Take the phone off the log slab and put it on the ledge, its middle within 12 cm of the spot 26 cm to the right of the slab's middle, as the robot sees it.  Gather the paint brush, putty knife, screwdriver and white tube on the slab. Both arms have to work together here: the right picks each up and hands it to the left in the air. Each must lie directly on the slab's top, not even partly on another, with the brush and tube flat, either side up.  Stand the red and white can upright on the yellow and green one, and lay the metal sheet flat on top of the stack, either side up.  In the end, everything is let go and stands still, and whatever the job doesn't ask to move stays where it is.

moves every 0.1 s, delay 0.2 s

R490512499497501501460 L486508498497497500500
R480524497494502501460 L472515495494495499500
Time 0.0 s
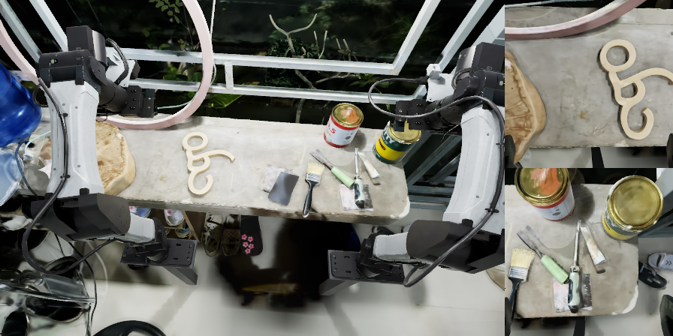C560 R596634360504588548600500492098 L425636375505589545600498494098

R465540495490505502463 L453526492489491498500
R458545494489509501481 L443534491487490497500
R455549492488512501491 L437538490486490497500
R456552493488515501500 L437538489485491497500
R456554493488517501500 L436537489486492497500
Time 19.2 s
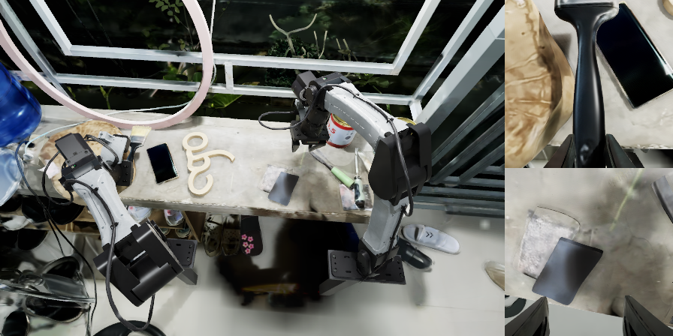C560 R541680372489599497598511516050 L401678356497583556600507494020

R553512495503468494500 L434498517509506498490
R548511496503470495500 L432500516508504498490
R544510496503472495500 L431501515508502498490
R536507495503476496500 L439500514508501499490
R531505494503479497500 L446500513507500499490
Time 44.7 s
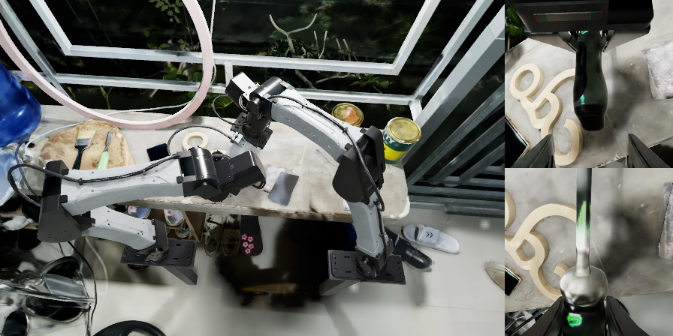C560 R493672371474596512586529457026 L485660350508571570585532458047

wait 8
L501508508499500501507
L502515515499501501507
L501522520
L499527522498502505500
L499525518498503505500
L500524515497503506500
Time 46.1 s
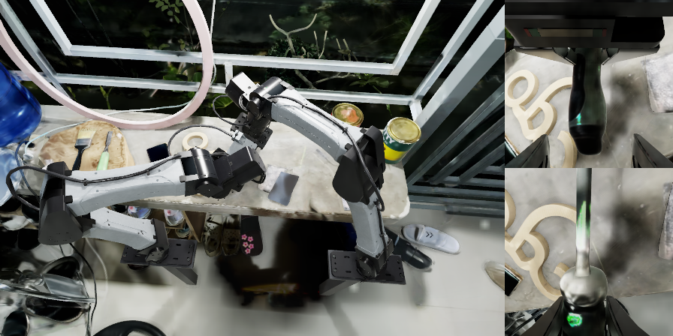C560 R493672371474596512586529457026 L487665356510569572587529460053

L499518508497503506500
L499513504497503505500
L499509502497502504500
L499507502497501503500
L500506502497501503500
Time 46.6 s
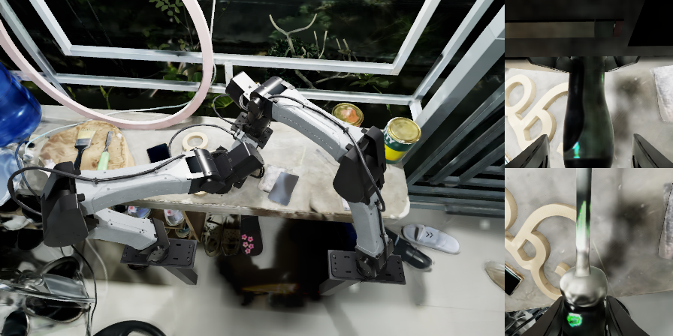C560 R493671371474596513585529457026 L487669359510569571586531458053

L500506502498501503500
L500505501498501502500
L500502501
hold
hold
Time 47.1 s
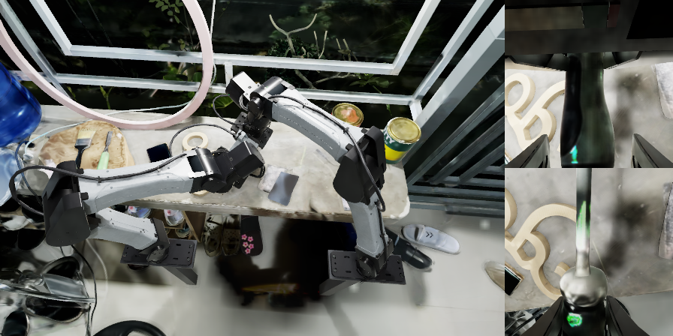C560 R493671371474596513586529457026 L487670359509571570585532457053

hold
L500499500500500500464
L500499500500499500464
L500499500500499500483
L501499500500500500487
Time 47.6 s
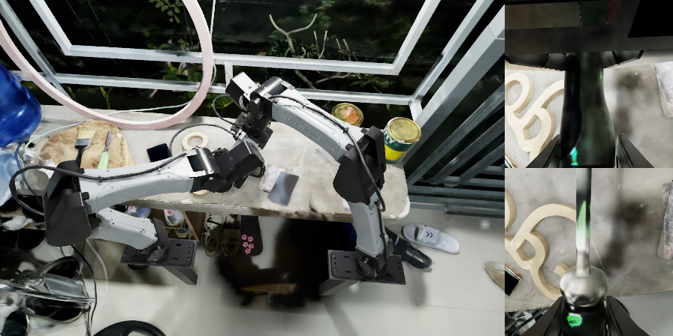C560 R493671371474596513586529457026 L487671359509571570584532457031

L501499500500500500487
L501498500500500500487
hold
hold
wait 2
R500500500500500500526
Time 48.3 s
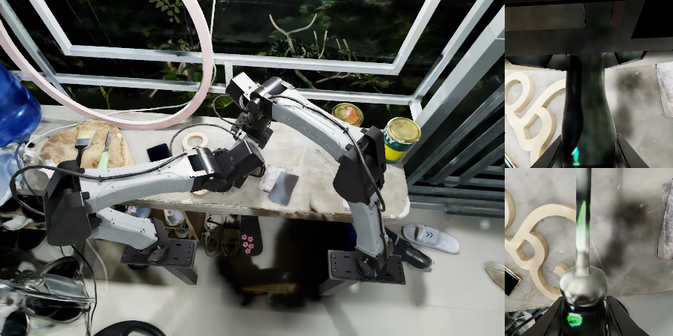C560 R493671371474596512586529457026 L487671359509571569584532457031

R500500500500500500526
R500500500500500500517 L501498501
L500496501
R499502500 L500496501
R499502500 L500496501
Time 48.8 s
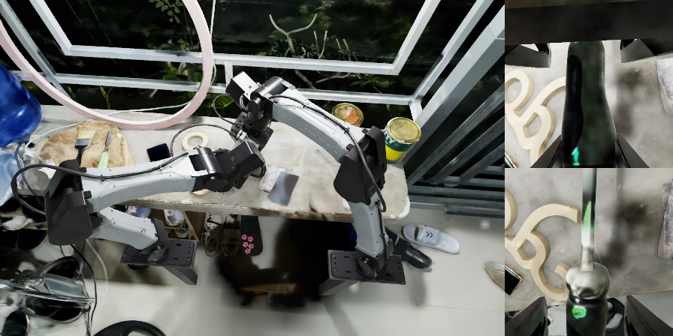C560 R493671371474596513585529457052 L487671359508572569584532456031

R505490503 L494500492
R511477505 L487504483
R528480504503496499500 L465505485501497497490
R543491506508493498500 L445508490500493497490
R563508499511489495500 L429507496499491496490
R573517495513487492500 L422507499498491496490
R579522493514485490500 L420510497497494497490
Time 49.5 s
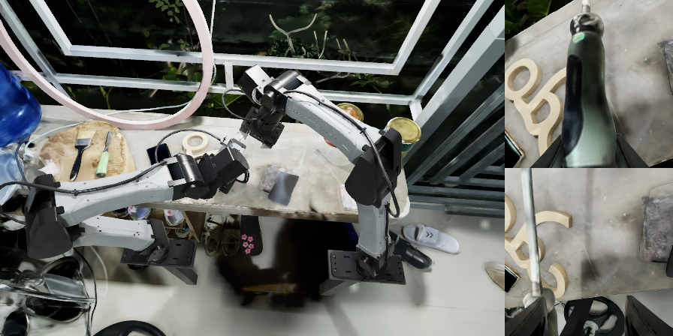C560 R508667370474595519588531464052 L469669356508570571590526464031

R580524493514484488500 L423513495495497498490
R579525493514483488500 L428516493494501499490
R578526492514482487500 L435518492493505498490
R578526492514481487500 L444521492493510496490
R577526491514480487500 L453521496494516493490
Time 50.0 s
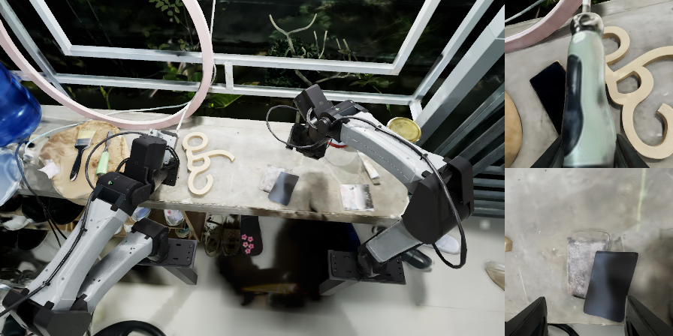C560 R538674367478592534594529481052 L430668357492569572597521491031

R575526490513480488500 L458519501498519491490
R571526489512478488500 L457514507502519490490
R567527488511477489500 L451504511508515492490
R564527488511475490500 L443499514510511495490
R561526488511474491500 L439501513510507496490
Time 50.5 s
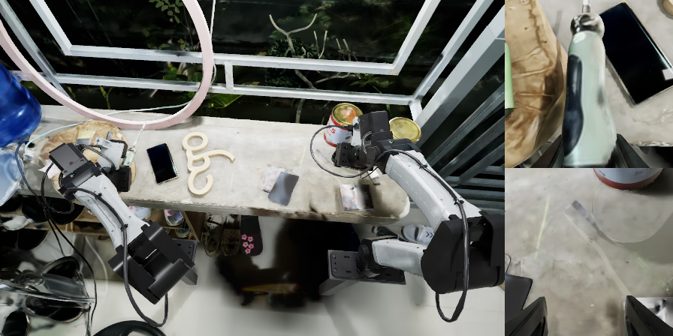C560 R574683365487585550599517497052 L400679353498580560600507494031

R558524489513473492500 L436501512509504496490
R547522491512473493500 L443501511508502496490
R536522492510474495500 L450501510508501496490
R521517495509477497500 L465499509508501496490
R512512498508482499500 L476498509507501497490
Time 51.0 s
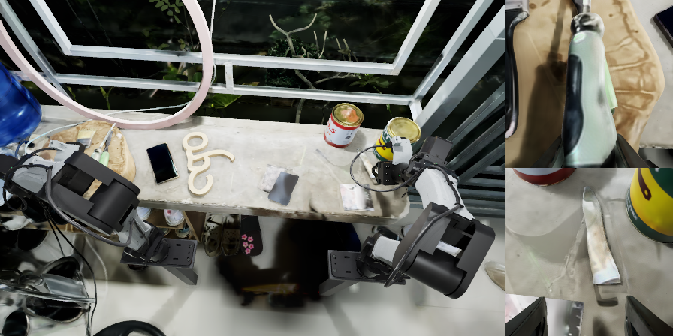C560 R604692360488580559599503516052 L373683355502579561600501496031

R501507500506486501500 L490497508507501497490
R496505501503491502500 L498495508507502497490
R494503502502494503500 L501495507507502497490
R495503502501496504500 L502495507507502497490
R496504501501497504500 L504496507507501497490
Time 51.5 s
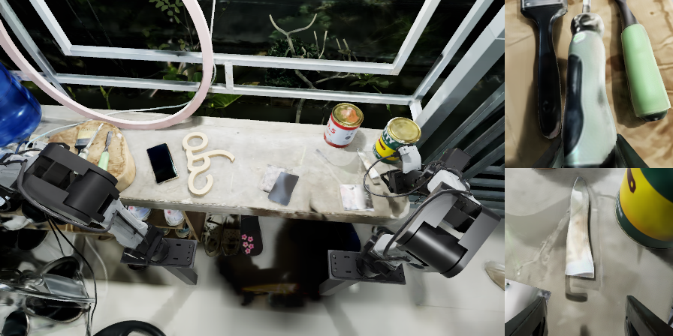C560 R608694359483576562596498529052 L366684356502579561600500496031

R496504501500498504500 L504497507507501497490
R497503501500499504500 L504497506506501497490
R498501501 L504499504504501497490
L503500502502501498490
L502500501
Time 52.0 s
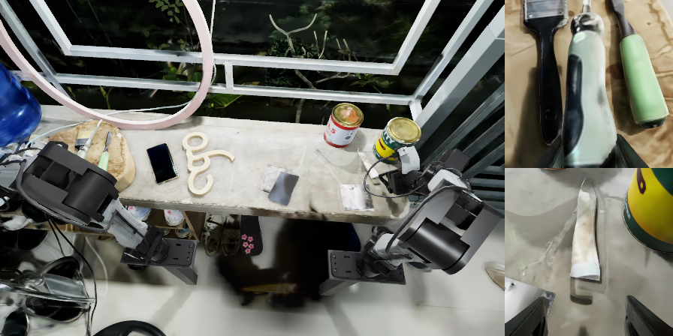C560 R607695359479576562595501531052 L366683357504576565600499495031

hold
hold
hold
hold
hold
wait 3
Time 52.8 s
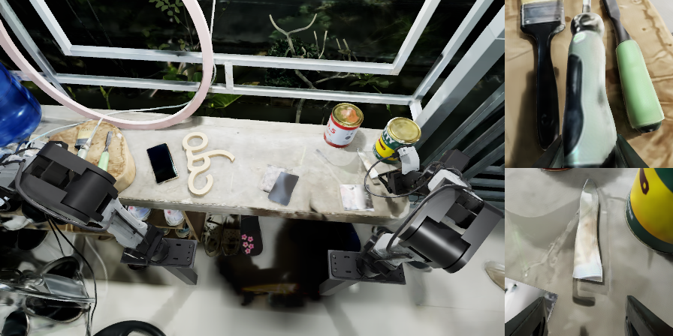C560 R607695359478575562595502531052 L366682358505575566600498495031

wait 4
R497511508500501499500 L501510498500498500490
R494521516500503500500 L502519496500496500490
R489533520498504501500 L504525496500496499490
R482544515494506505500 L507525495499496497490
R483542510493506505500 L505520497499497497490
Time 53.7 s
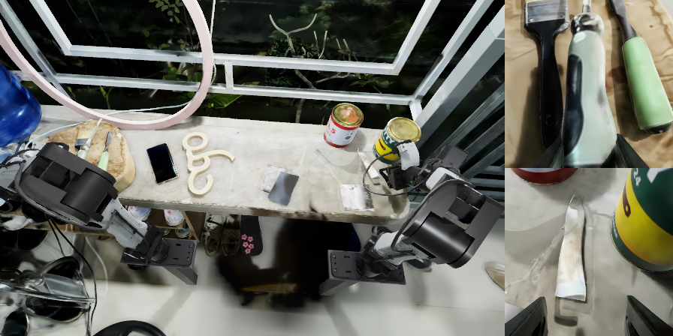C560 R608697367482572567595495532052 L366686357502575567600500496031

R486536506493506505500 L505519497499498497490
R490528502494505504500 L504518497499498497490
R491524500495504503500 L504518497499498497490
R492518497495503502500 L504514497499498497490
R492514494496502502500 L505510498499498497490
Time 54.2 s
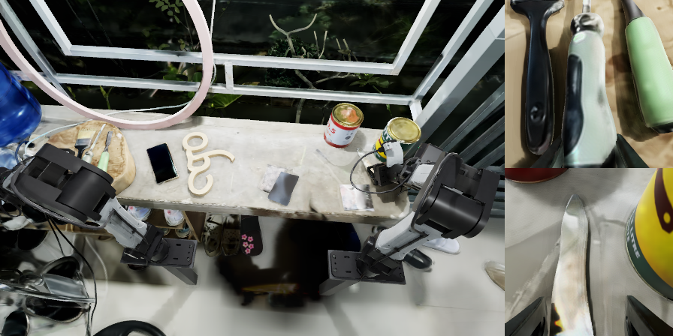C560 R605708374482573565596498528052 L366691357502575567600500497031

R493510493497502502500 L504507498
R494509493497501501500 L504507498
R493509492497501501500 L504507498
R493509492497501501500 L504506498
R495507494 L504505498
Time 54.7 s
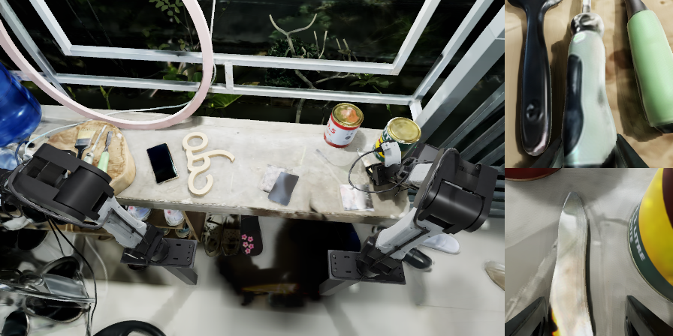C560 R604709374482574565596499528052 L366693357502575566600499497031

R497504497 L502503499
R499502499 L502502499
R499501499 L502502499
L502502499
L502502499
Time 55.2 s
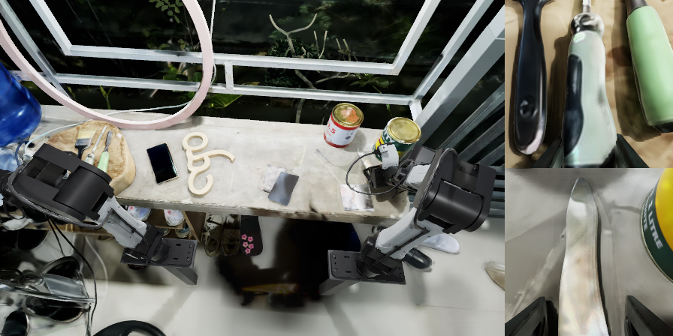C560 R603711372482575563596500527052 L367693357503575567600498499031

L502502499
R500500500500500500462 L502502499499501500518
R500500500500500500462 L502502499499501500518
R500500500500500500482 L501501499499501501512
R500500500500500500488
R500500500500500500488
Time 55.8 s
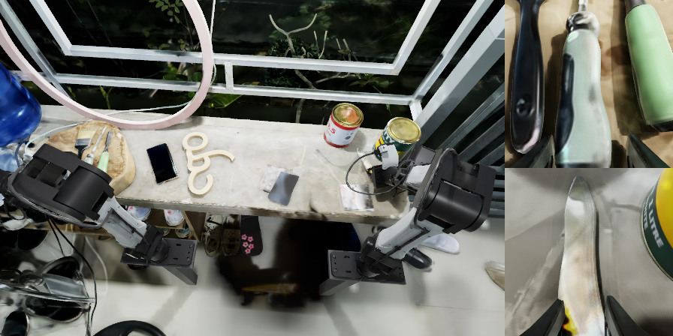C560 R603711372482576563596500527027 L367694357503575567600497499047

R500500500500500500488
hold
hold
hold
hold
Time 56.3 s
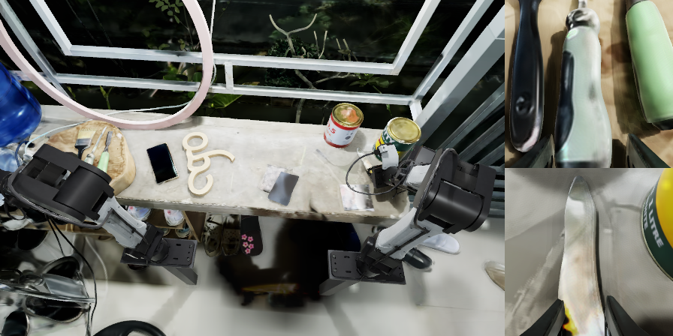C560 R603711372482576563596500527027 L367694356503575566600498498047

R501489496 L500493499
R502478493 L500487497
R505462482501494500490 L498477496
R510449476504489498490 L493466495501499503500
R493445489510481496490 L491451493502499505500
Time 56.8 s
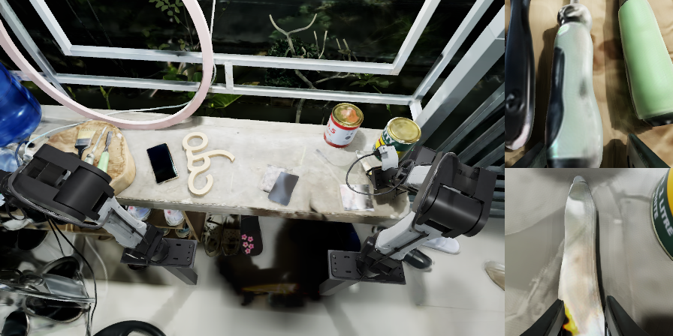C560 R601709366479579557596507526027 L369693355506576565600494498047

R470448505514474494490 L491441492502500506500
R449458511512472496490 L512442498503510507500
R441464513510473497490 L533449506504520507500
R440465514509476498490 L553460513505528506500
R440465514508478499490 L561465519507532507500
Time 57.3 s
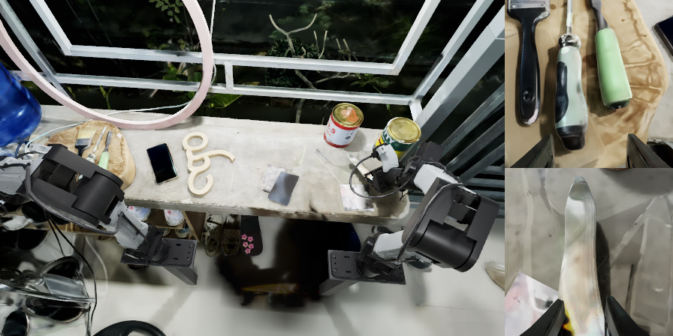C560 R588697361465578551586505551027 L375676351512577563599491492047

R440466513506480500490 L564468521508534507500
R441468512505482500490 L566469521508533506500
R442469512504483501490 L568472521507533504500
R442470511503483501490 L569474520507532503500
R441472512502483501490 L569477519506531501500
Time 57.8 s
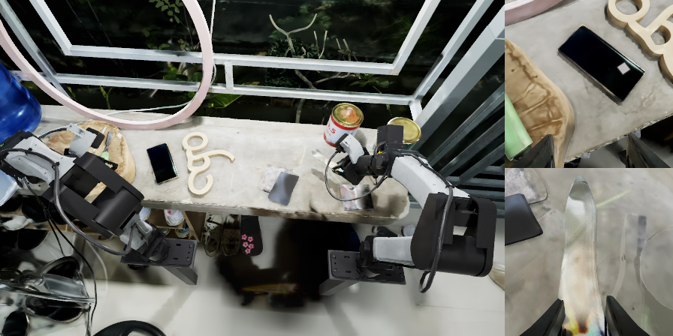C560 R560689364449577540563502577027 L405667357538576553585494448047

R439474511502483501490 L571479518506530500500
R439474511502483501490 L572481518505530499500
R439474510502483501490 L573483518504528498500
R439473510502482501490 L573486519503527497500
R438473510502482501490 L573489519501526497500
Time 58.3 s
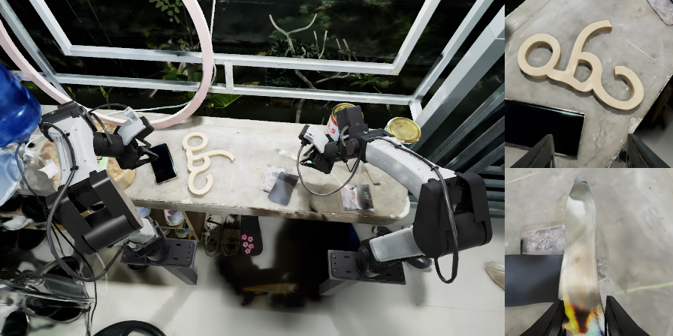C560 R532682367440577521536503593027 L439662364559575529546499411047

R440473510503482502490 L572493518499525496500
R442474510504482502490 L570495518499524496500
R451476508504484503490 L561495516499521497500
R457478507504485503490 L554494514499518497500
R468480505503488503490 L541493512500513497500
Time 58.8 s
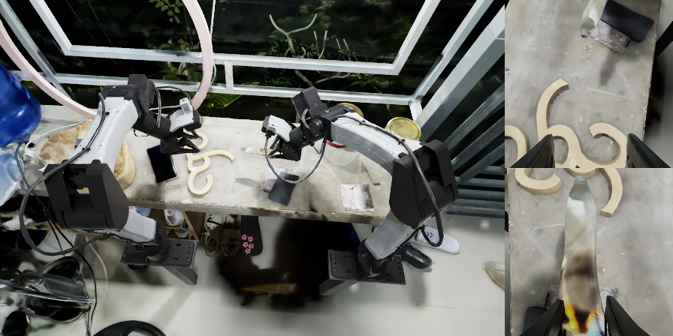C560 R510676369437577508516503599027 L466662369567574506510498401047

R475482504503490504490 L531493511500509497500
R484484503503493504490 L518493508500505497500
R490486502503495504490 L511493506500502497500
R494487501502497503490 L507493505501501497500
R495487502502497503490 L507493504501501497500
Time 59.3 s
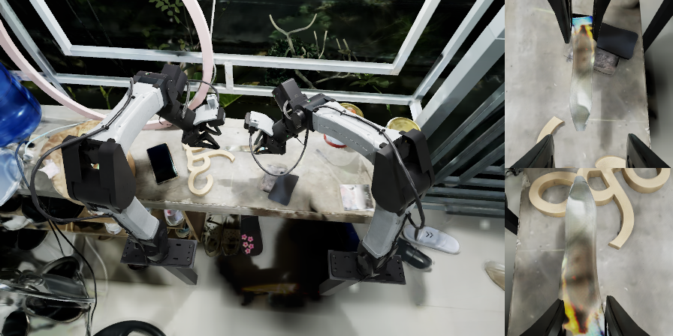C560 R502675370437577503508503600027 L476662371567574496497497400047

R495487502502497503490 L507493504501501497500
R494487502502497503490 L507493504501500497500
R495490501502497503490 L505495503
R497495500 L503497502
R499498499 L502498502
L501499501
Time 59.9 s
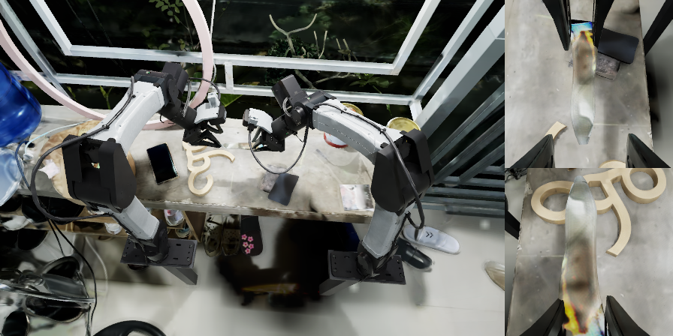C560 R501672371435576503505501600027 L477661372568573496496499400047

hold
hold
hold
hold
L507507500
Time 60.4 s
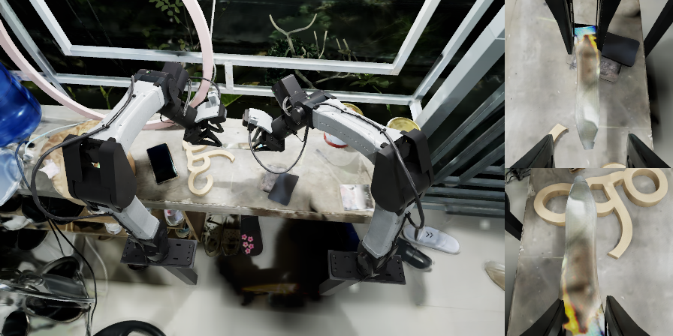C560 R501671371434575502504501600027 L478661372569572497497499400047

L514514501
L518522497
L518529493494499502500
L514529493493498503500
L510527493493497503500
L502521494494497504500
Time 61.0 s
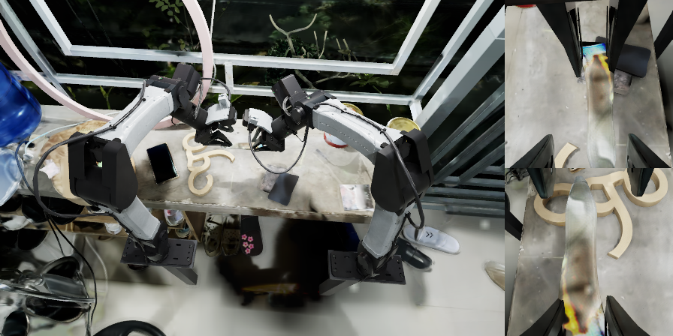C560 R501671371434575502504501600027 L486665374571571498494503400047

L497516494495497504500
L495513496496498504500
L495513496497499504500
L495512496497499504500
L495512496498499504500
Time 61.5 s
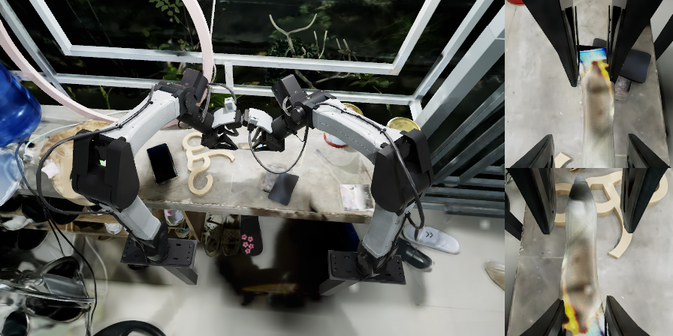C560 R501671371434575502504501600027 L488667373571571498496500400047

L496510496498499503500
L497506497
L499502499
hold
hold
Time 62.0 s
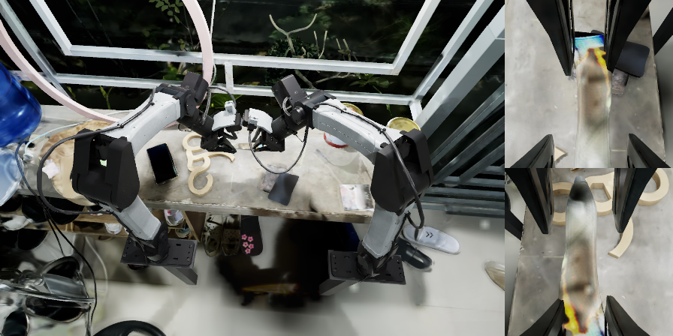C560 R501672371435576502504501600027 L487670372569573497497498400047

L499501500500500500461
L500500500500500500461
L500500500500500500483
L499499500501500500490
L499499500500500500490
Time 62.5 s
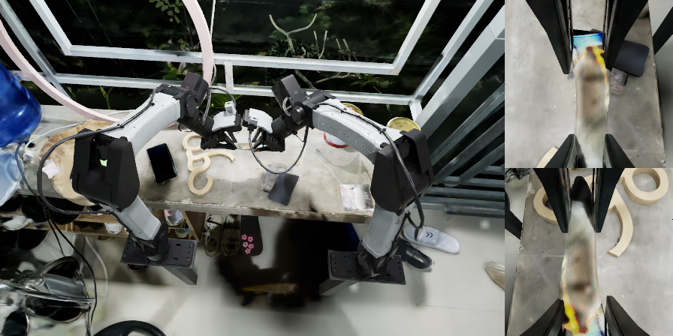C560 R501672371435576502504501600027 L487670372568573497497498400019

L499500500500500500490
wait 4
R499499500500500500540
R499499500500500500540
R499499500500500500540
R499500500500500500533
R500499500500500500524
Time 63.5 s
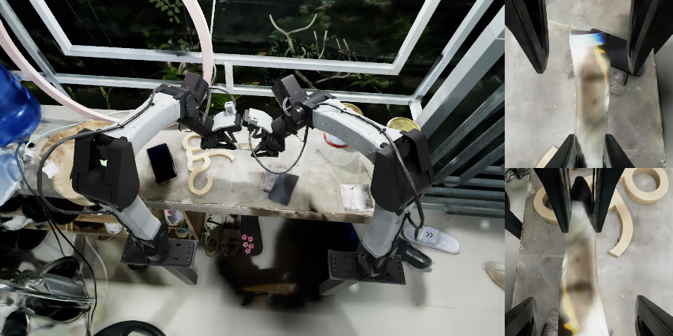C560 R501672371435576502504501600074 L487670372568573497497498400019

R500499500500500500508
hold
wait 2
R507495500 L490503500
R514490499 L479506500
R523488501500503500500 L463505502501494499490
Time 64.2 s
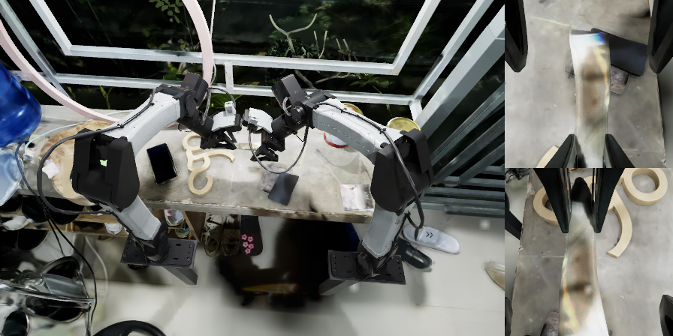C560 R501671371435576502504501600097 L486670372568573497497498400019

R531487504500506499500 L452501505503488499490
R540489508499514498500 L440494505504482498490
R545495510498520496500 L433489506505478498490
R551504511495526494500 L429491507504476498490
R554511514493530492500 L429493507504476498490
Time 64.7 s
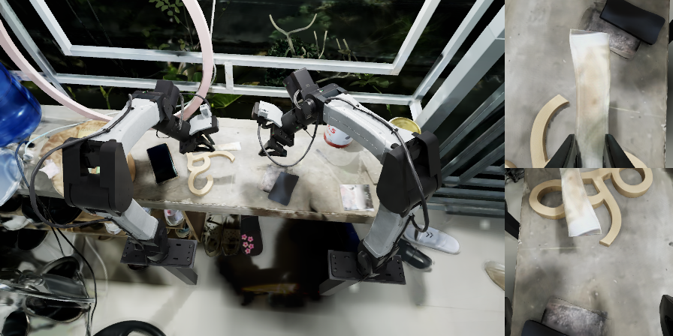C560 R510666374435575508514502599097 L463674374566574510519497402019

R556513515492532491500 L429494506504476498490
R556513516492533491500 L429493506504476498490
R557512515492534491500 L429493506504477498490
R558513513491534491500 L429493508504477498490
R559513512491534491500 L427495511505476499490
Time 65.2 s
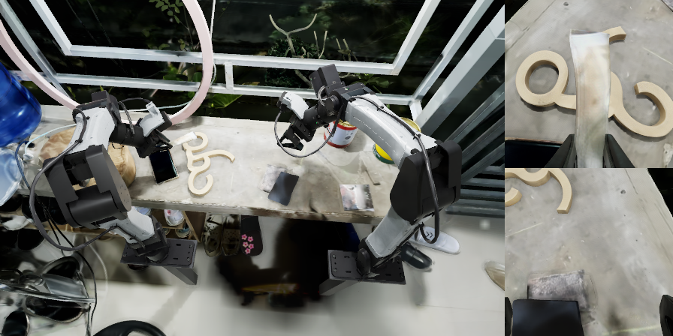C560 R528667381446581524549507587097 L430674376556575535556497417019

R560514511491534491500 L424495514505476499490
R559513510491534491500 L423496514505475499490
R559512510491534491500 L421497516505474500490
R559511511492534491500 L421499515504473499490
R559509515493534491500 L421500514503472498490
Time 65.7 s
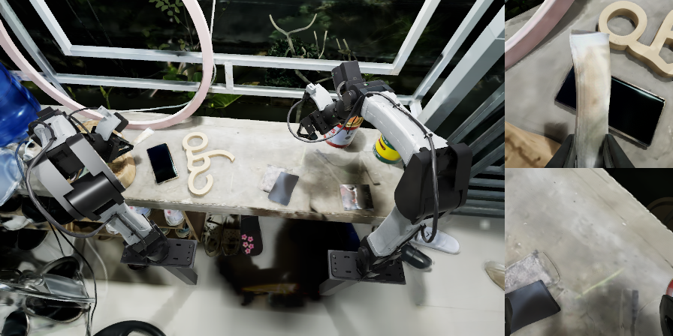C560 R547669387464587533579510561097 L399677378540575554582498442019

R558508516493534491500 L420502512502471498490
R557511516492534491500 L419503511502470498490
R553512513492532491500 L419503510501470498490
R550511512492529492500 L419504508501470497490
R544509509493525492500 L428503507500473497490
